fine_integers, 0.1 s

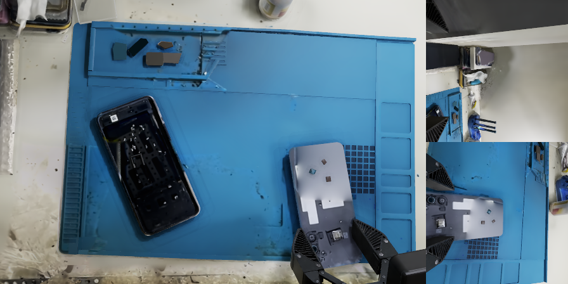R 272 -185 23, 61 17 -77, 14 -98 -11, 67. L 261 226 209, 95 -13 -27, -13 -99 3, 108. Camera 305 -1 709, 11 -6 -99, -1 -100 6
27175,-18512,2251,-28198,-1397,-9826,6691,26097,22644,20928,24268,-1268,18317,10800

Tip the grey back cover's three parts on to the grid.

26873,-18580,2184,-27677,-1033,-9485,5692,26098,22645,20928,24268,-1268,18317,10800
